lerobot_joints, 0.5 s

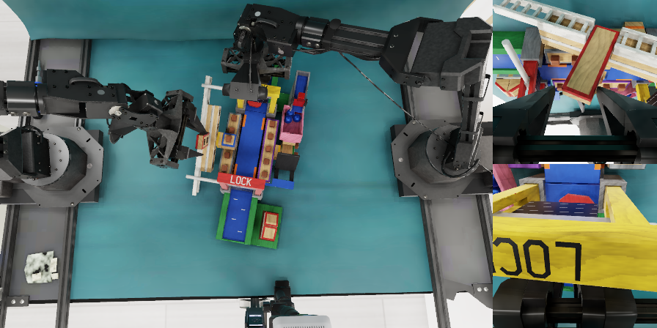R joints -25 33 -18 2 83 -103, 188 -31 97, -9 -12 -99, 20 97 -14, 0. L joints 9 -14 40 -18 36 -148, 22 108 154, -10 -50 -86, 98 -19 0, 43. Camera -164 7 800, 21 0 -98, -2 -100 0
{"right_j1.pos": -25.0, "right_j2.pos": 33.2, "right_j3.pos": -17.8, "right_j4.pos": 1.8, "right_j5.pos": 83.2, "right_j6.pos": -102.6, "right_grip.pos": 0, "left_j1.pos": 9.3, "left_j2.pos": -13.8, "left_j3.pos": 39.9, "left_j4.pos": -17.9, "left_j5.pos": 36.0, "left_j6.pos": -147.9, "left_grip.pos": 67}

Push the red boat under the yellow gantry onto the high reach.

{"right_j1.pos": -27.4, "right_j2.pos": 34.6, "right_j3.pos": -20.2, "right_j4.pos": 1.4, "right_j5.pos": 84.4, "right_j6.pos": -104.8, "right_grip.pos": 0, "left_j1.pos": 9.3, "left_j2.pos": -13.8, "left_j3.pos": 39.9, "left_j4.pos": -17.9, "left_j5.pos": 36.0, "left_j6.pos": -147.9, "left_grip.pos": 70}
